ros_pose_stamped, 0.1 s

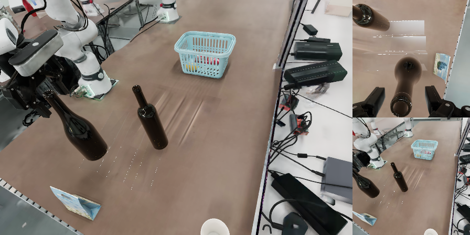R 399 -424 407, 0 3 -100, 19 -98 -3, 63. Camera 888 -614 742, -34 56 -75, 91 41 -11
pose: {position: {x: 0.3989, y: -0.4237, z: 0.4070}, orientation: {x: -0.995, y: -0.097, z: -0.002, w: 0.016}}
gripper: {position: 0.0632}

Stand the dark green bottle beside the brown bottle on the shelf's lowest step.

pose: {position: {x: 0.3932, y: -0.4217, z: 0.4074}, orientation: {x: -0.995, y: -0.097, z: -0.001, w: 0.003}}
gripper: {position: 0.0228}
